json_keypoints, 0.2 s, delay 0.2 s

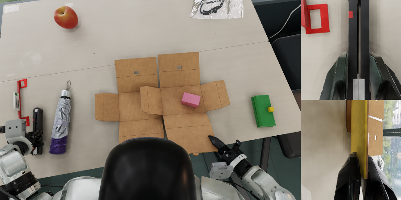R 137 -193 82, 73 53 -43, 48 6 88, 2. L 164 412 13, 57 9 -82, 17 -99 1, 22. Camera 76 3 671, 31 0 -95, 0 -100 0
{"right": {"points": [49.8, -257.1, 134.1, 131.6, -193.6, 72.3, 142.3, -192.4, 92.0]}, "left": {"points": [95.9, 401.5, 110.6, 168.0, 391.1, 12.9, 160.7, 432.9, 12.3]}}

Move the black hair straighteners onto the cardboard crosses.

{"right": {"points": [45.6, -255.6, 133.5, 127.2, -191.4, 72.3, 137.1, -190.6, 89.7]}, "left": {"points": [95.7, 401.4, 110.6, 165.9, 402.0, 12.7, 162.4, 421.7, 12.4]}}
